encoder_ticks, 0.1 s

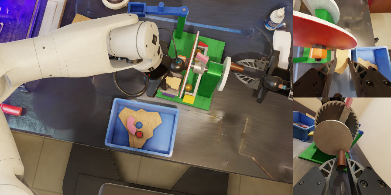R joints -55 -35 36 -65 29 -43 53, 465 -186 109, 27 90 -33, 86 -8 50, 21. L joints 10 -53 4 -99 -39 49 -45, 384 -11 130, -2 -37 -93, -100 4 1, 33. Camera 107 1 1068, 23 4 -97, 18 -98 0
1425,1647,2459,1310,2382,1559,2649,21,2167,1440,2097,918,1608,2602,1535,33

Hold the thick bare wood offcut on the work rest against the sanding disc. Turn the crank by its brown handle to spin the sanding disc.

1425,1647,2460,1310,2382,1559,2649,0,2155,1436,2107,920,1600,2601,1539,0
